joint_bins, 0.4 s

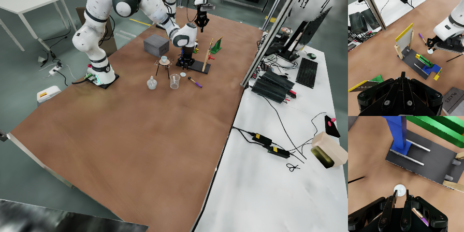R joints 17 35 21 -108 -15 141 -75, 497 -127 61, -3 5 -100, 85 53 1, 30. L joints 12 3 -50 -132 1 159 5, 494 149 254, 32 -29 -90, -68 -74 -1, 0. Camera 860 -1147 876, -22 54 -81, 89 46 7

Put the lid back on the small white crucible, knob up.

131 129 126 127 125 128 131 85 128 128 128 128 128 128 128 1
